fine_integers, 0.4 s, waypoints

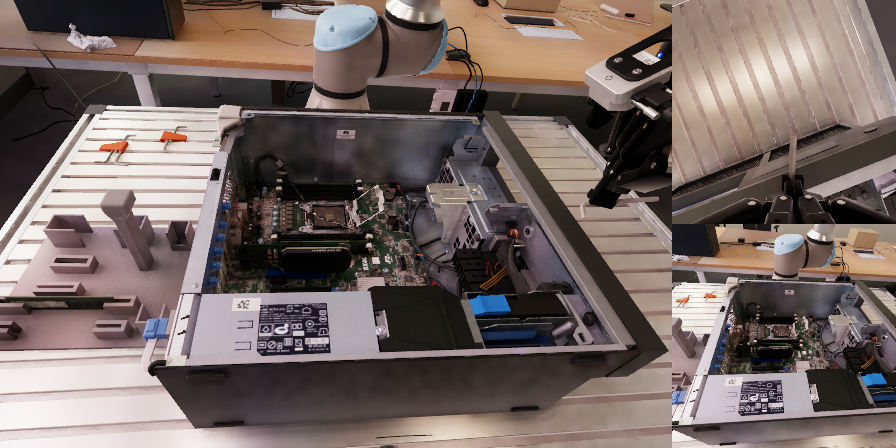R 481 247 226, 0 0 -100, 93 -37 0, 3. Camera 767 -94 484, -68 10 -73, 7 99 7
48115,24682,22582,25964,17665,-7,280

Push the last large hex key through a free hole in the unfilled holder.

48789,22895,22526,26401,17007,-10,0
